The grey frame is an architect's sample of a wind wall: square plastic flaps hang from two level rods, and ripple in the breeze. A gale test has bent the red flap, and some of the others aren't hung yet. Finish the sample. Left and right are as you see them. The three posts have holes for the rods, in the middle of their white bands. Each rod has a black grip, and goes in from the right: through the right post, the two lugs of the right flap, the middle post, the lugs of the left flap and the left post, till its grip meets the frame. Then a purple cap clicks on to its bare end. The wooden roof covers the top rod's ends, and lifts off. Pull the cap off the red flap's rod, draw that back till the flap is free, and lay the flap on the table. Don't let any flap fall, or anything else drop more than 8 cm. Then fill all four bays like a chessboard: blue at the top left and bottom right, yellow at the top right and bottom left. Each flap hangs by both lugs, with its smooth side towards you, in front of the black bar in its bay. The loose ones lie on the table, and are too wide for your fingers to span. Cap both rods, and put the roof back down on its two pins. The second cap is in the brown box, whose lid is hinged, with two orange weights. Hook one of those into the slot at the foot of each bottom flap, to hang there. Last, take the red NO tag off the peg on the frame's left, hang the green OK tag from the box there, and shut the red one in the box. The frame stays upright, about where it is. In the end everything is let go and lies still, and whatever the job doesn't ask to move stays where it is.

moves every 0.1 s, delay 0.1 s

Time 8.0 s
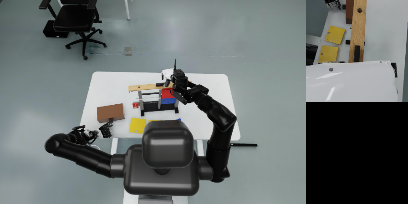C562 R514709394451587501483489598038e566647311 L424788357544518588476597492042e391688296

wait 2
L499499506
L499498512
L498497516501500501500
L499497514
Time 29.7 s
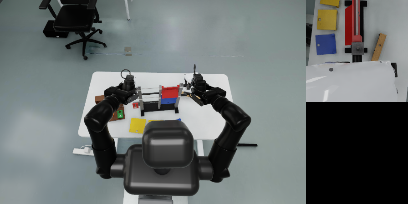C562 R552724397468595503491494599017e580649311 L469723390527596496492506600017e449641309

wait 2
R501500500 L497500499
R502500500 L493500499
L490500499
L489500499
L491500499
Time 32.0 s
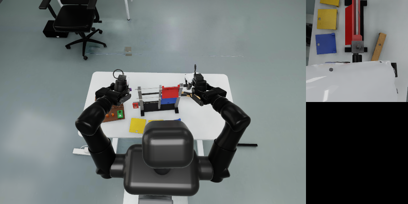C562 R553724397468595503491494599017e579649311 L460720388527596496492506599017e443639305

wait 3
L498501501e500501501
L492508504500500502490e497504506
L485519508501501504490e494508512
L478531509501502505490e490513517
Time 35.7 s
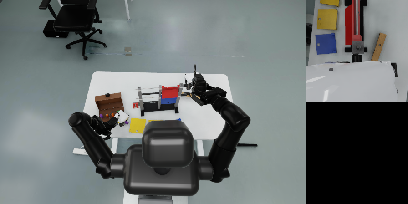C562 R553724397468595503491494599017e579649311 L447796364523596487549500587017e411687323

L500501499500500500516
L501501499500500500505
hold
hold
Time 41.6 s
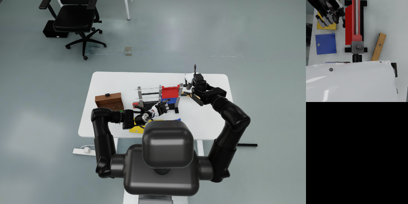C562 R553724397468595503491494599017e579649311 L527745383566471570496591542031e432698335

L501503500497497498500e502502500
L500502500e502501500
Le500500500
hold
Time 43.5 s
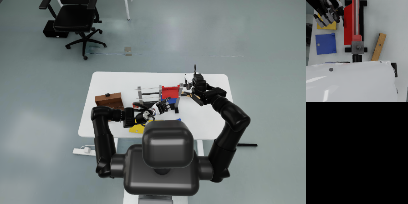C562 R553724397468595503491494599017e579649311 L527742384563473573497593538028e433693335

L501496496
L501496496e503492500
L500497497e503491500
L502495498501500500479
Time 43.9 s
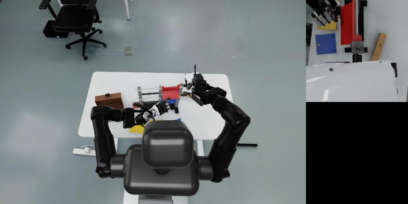C562 R553724397468595503491494599017e579649311 L527741383563473573496593537024e433692335

L502497499501500500479
L502499498
L501499498
L501499498
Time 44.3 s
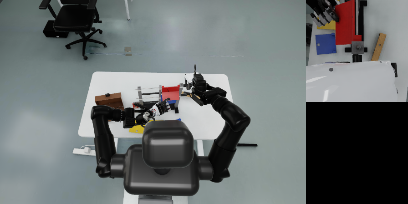C562 R553724397468595503491494599017e580649311 L527740383562473573496592538003e434691335

L501500499
L501500499
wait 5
R505500501
R509500501
R513500501
R515500501
R515500501
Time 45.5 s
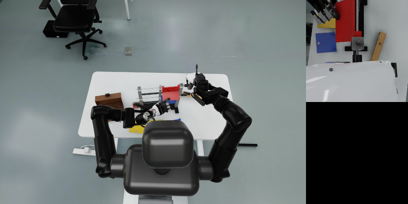C562 R555724397468595503490494599017e581649311 L528740383563472573496592538003e434691335

R515501501
R515501501
R515501501
R516501501
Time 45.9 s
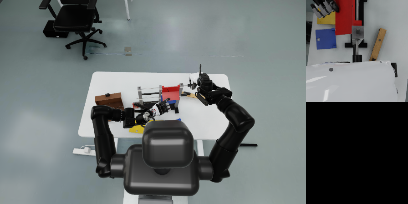C562 R561724398468595503490493599017e584649310 L528740383563472573496592538003e434691335

R517501501
R526501502
R536500503
R534500502
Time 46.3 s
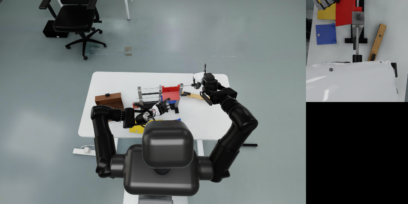C562 R568724398468595503489494599017e587650309 L528740383563472573496592538003e434691335

R534501502
R536501503
R535501502
R533501502
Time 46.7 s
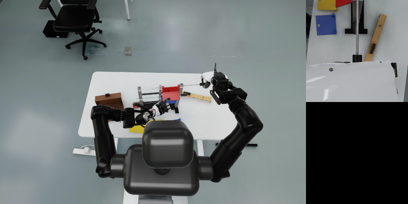C562 R581724400468595503490494599017e593652308 L528740383563472573496592538003e434691335

R536501502
R530501502
R520501501
R514501501
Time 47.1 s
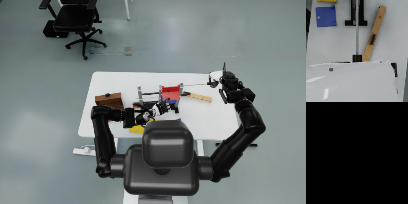C562 R592724401468595503490494599017e597654308 L528740383563472573496592538003e434691335

R515501500
R516501500
R515501500
R522502501
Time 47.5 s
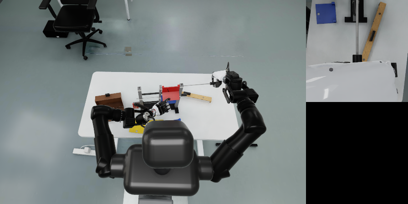C562 R597724401468595503490493599017e599656308 L528740383563472573496592538003e434691335

R530502502
R538502502
R538502501
R534502501
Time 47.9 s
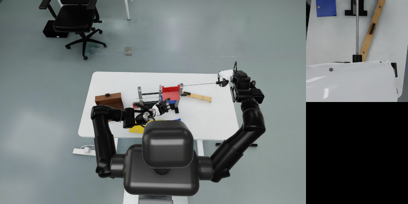C562 R609724402468595503490493599017e601659309 L528740383563472573496592538003e434691335

R528502501
R523502501
R520502500
R514502499
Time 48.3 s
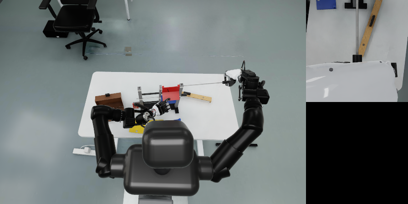C562 R618724403467594503490493599017e603663311 L528740383563472573496592538003e434691335

R512502499
R511502499
R511502500
R510502500
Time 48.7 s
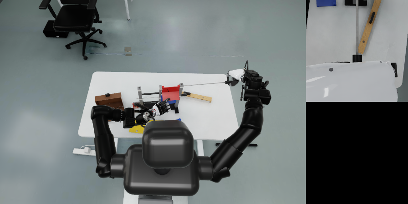C562 R621724403467594503490493599017e604665312 L528740383563472573496592538003e434691335

R509502500
R509502500
R508502499
R505501499
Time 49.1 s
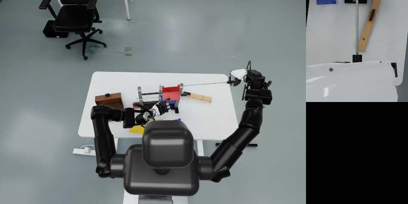C562 R624724404467594503491493599017e604667313 L528740383563472573496592538003e434691335

R502501499
hold
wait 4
R503501500 L500499498
R504501500 L499499496
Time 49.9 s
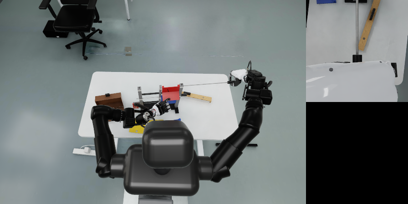C562 R625724403468595503491493599017e604667313 L528740383563473573496592538003e434691335

R503501501 L499499493
R501500501 L499498493
L500498494
L500498495
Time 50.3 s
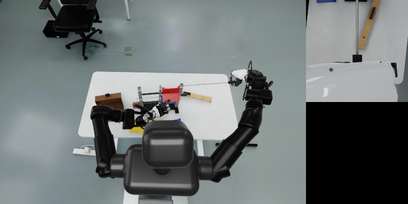C562 R626724404468595503491494599017e604668314 L528740380563473573496592538003e434691335

L500498495
L500498495e502494500
L500498496e502493500
L501495497
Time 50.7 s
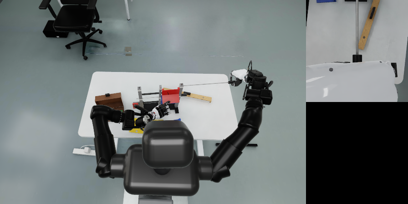C562 R626724404468595503491494599017e604668314 L527740377563473573496593538003e434690335

L501495497
Re505503498 L500495498
Re505503497 L500495498
L499495498
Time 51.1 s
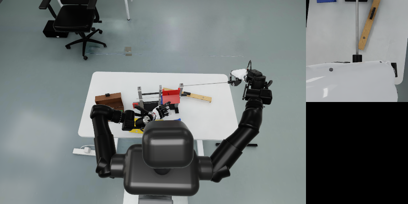C562 R625724404468595503490494599017e605668314 L528740376563473573496593538003e434689335

R502500499 L499495498
L499494499e501491499
L500494499e502490499
L501493498
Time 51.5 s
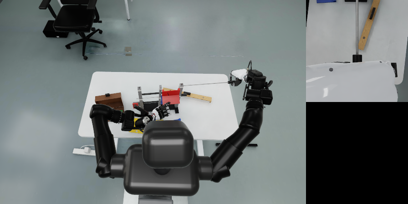C562 R625724404468595503491494599017e605669313 L527739375563473573496593537002e434688335

L501494497
L500496498
L500497500
L500498502
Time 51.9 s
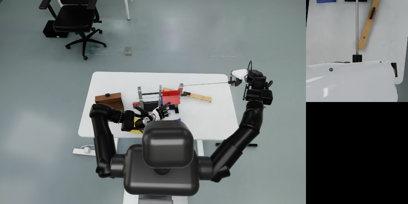C562 R626724404468595503491494599017e605669313 L528737374563473573496593538002e434686335

L500498502
L500498502
L500498501
L500498502
L500498501
L500498501
L500498501
L500498501
L500498501
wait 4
L488513495495500500500e488503497
L462540478484501499500e463511489
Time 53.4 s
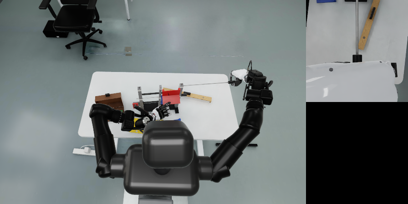C562 R626724404468595503491494599017e605669313 L527737374563473573496593537002e432687334

L442559459475501498500e445516479
L448548461478499498500e453513479
L474521482490498499500e477507488
L493505496
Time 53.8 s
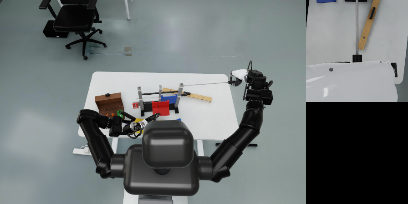C562 R626724404468595503491494599017e605669313 L511755361564491576499599512002e418691329

hold
hold
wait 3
L493503500498500501500e496498497
L476511501494498502500e486492490
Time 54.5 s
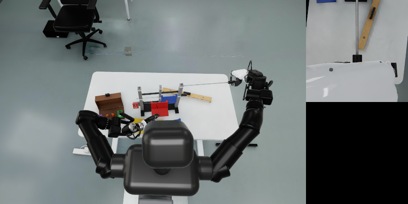C562 R626724404468595503491494599017e605669313 L509755360563492577499599511002e416691327

L453519502488494503500e475486481
L436520500484490502500e466481470
L426517495481486500500e462479460
L426511489480484496500e462479453
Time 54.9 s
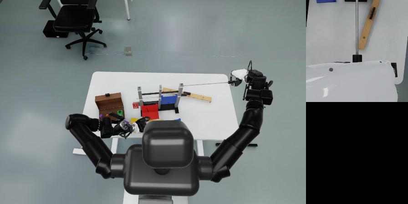C562 R626724404468595503491494599017e605669313 L490764357557510581496599490002e407686319

L434503484482484493500e467481450
L447497483485484491500e474485451
L463493486489486490500e481490459
L478494491494491493500e489494473
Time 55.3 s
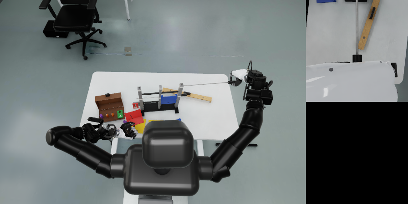C562 R626724404468595503491494599017e605669313 L466766348541528587513592464002e395679301

L490496498498496497500e496497488
L498498501
hold
hold
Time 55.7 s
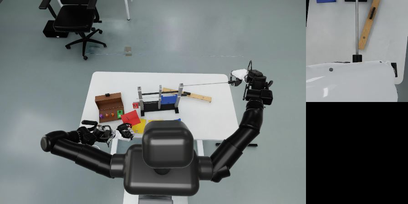C562 R626724404468595503491494599017e605669313 L464765347539529587517591462002e393678296

hold
L492506500497497499500e499502499
L476522497490491495500e497507497
L455539490483485492500e495512495
L440547483480481492500e494515492
L440542478483482494500e494513491
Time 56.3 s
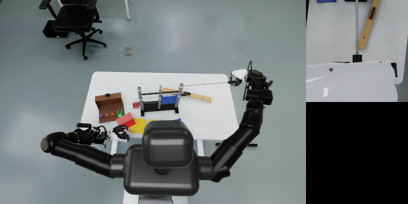C562 R626724404468595503491494599017e605669313 L449777344528542586534580450002e392681294

L457528481489488496500e496509493
L479514489495495499500e498504497
L494504496
hold
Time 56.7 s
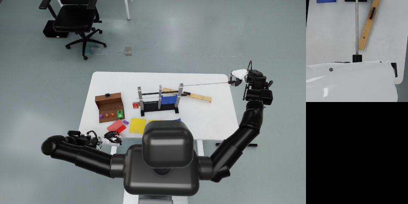C562 R626724404468595503491494599017e605669313 L439784339520549585541574447002e391684293

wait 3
L500505499
L500509500
L500511500
L501510500
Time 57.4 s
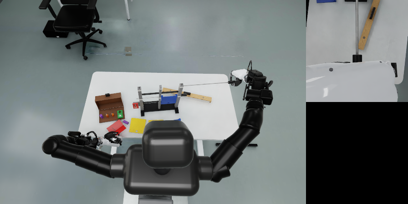C562 R626724404468595503491494599017e605669313 L438786339520549585541574447002e391685294

L500509499
L500508499
L500507500
L500506500
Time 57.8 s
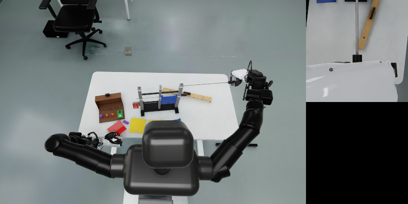C562 R626724404468595503491494599017e605669313 L438789339520549585541574447002e391688296

L500504500
hold
L500500501500500500537
L500500501500500500537
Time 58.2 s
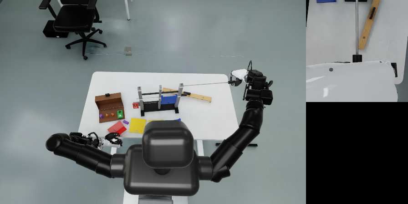C562 R626724404468595503491494599017e605669313 L439790339520549585541574447007e392689297

L500500501500500500523
L500500501500500500506
hold
hold
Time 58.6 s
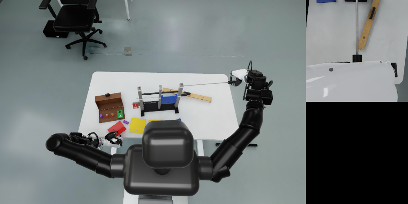C562 R626724404468595503491494599017e605669313 L438790339520549585541574447031e392688296

hold
L502495498
L504490495
L505488493
L503490495
L501495498
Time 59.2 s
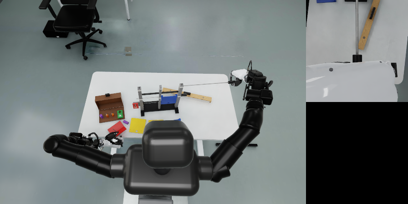C562 R626724404468595503491494599017e605669313 L440787337520549585541574447031e391686294

hold
hold
hold
L502500499500501500500e500500500
L509499498501505500500e501501503
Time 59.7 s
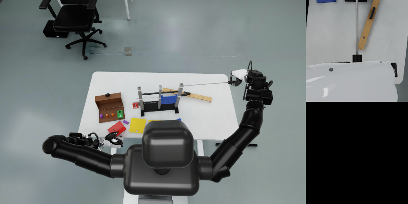C562 R626724404468595503491494599017e605669313 L440786337520549585541574447031e391686294

L517499497503511501500e502502507
L526498496504517502500e504503511
L532498495505522502500e506504515
L536497494508527502500e507504519
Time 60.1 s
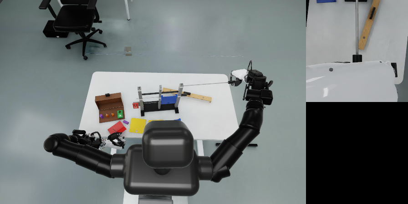C562 R626724404468595503491494599017e605669313 L447786335535547582529577444031e392686297

L537498492509530503500e509504521
L537497492511532504500e511503523
L536497492513534505500e513502524
L533498493515536506500e516501525
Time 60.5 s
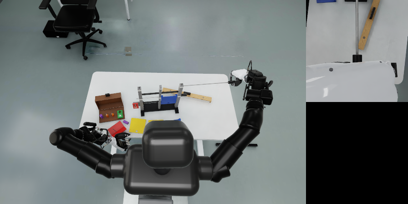C562 R626724404468595503491494599017e605669313 L462786331568539562495587451031e396688306

L531499495517537506500e518500526
L528499498518536506500e519499525
L526498501519535506500e520498524
L524498504520534506500e521497522
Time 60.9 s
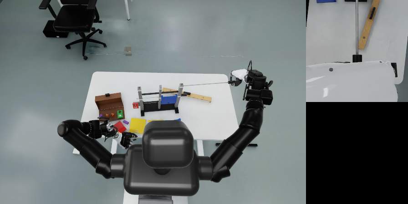C562 R626724404468595503491494599017e605669313 L472786330589535530468593485031e403687315

L524497506520533505500e522496521
L523496507519531504500e522496519
L522495509519528504500e521495516
L520495509517524503500e519495514
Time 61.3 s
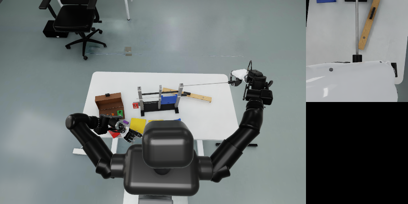C562 R626724404468595503491494599017e605669313 L479785333592538503463590523031e410686322

L519495508515521502500e517495512
L516495507512517502500e514496509
L513496504509513501500e511497506
L508498502505507500500e507498504
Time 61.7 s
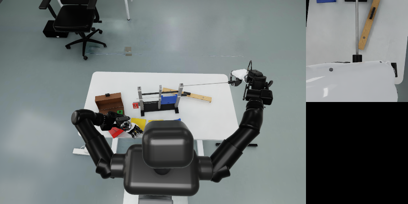C562 R626724404468595503491494599017e605669313 L485784337589543484470580552031e416684326

L504499500502503500500e503499502
hold
hold
hold
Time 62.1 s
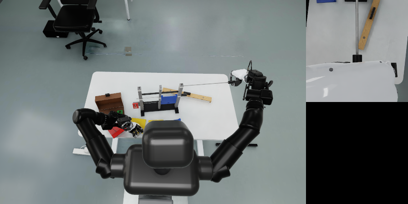C562 R626724404468595503491494599017e605669313 L486783338588543483471579554031e417684327

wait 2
L501500501501501500500e501500500
L500501503503504501500e503500502
L501503506507508501500e505499503
L501505509510511502500e508499505
L502506511512515503500e511499506
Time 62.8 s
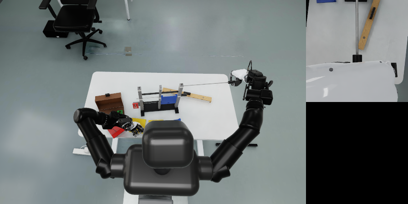C562 R626724404468595503491494599017e605669313 L486784339585547478476573564031e419683328

L504505513515518503500e513499507
L507505513516521502500e515499507
L510504512517524502500e517498507
L512503511518527502500e518498508
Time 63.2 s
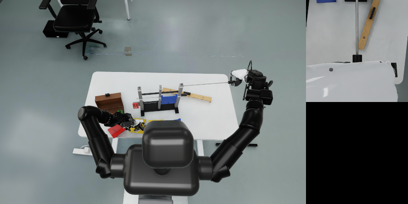C562 R626724404468595503491494599017e605669313 L488786344576556467493558581031e424683330

L514503508518529502500e519498507
L515503505517529502500e520498507
L515503501516530502500e521498506
L515502498515531502500e521497505
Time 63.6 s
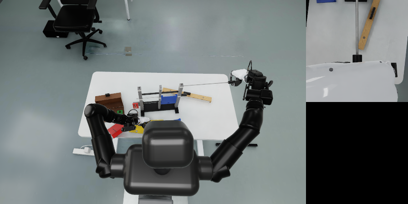C562 R626724404468595503491494599017e605669313 L494787347557568454529536589031e431682333

L514503496514531502500e520498504
L512503494513530503500e519498504
L509504492511527503500e518498503
L507505491509525503500e516498502
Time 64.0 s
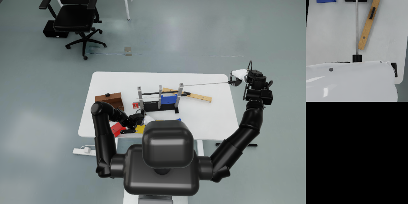C562 R626724404468595503491494599017e605669313 L499788345533580449565521573031e439681335

L505505491507522502500e514499502
L502504492505518502500e512499501
L501503495504513502500e509499501
L501502498503507501500e505499500
